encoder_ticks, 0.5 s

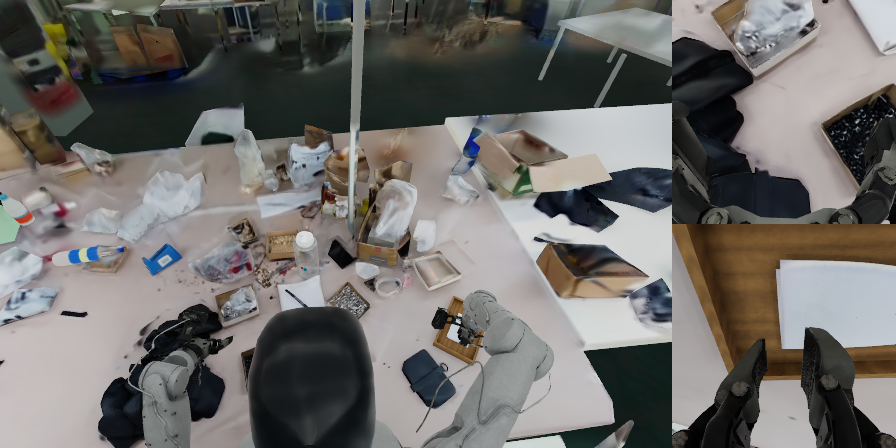R joints 24 -45 -80 -63 -8 -38 19, 420 -519 41, 3 -2 -100, 82 -58 3, 27. L joints 88 -74 -112 -117 58 -26 -64, 453 350 190, 77 -20 -61, -27 -96 -2, 120. Camera -62 -44 1230, 68 -3 -73, -8 -100 -3
2325,1532,1143,1332,1962,1621,2261,27,3054,1201,779,720,2708,1756,1315,120

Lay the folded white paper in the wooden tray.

2502,1575,1105,1213,1966,1607,2360,45,3054,1201,779,720,2708,1756,1315,120
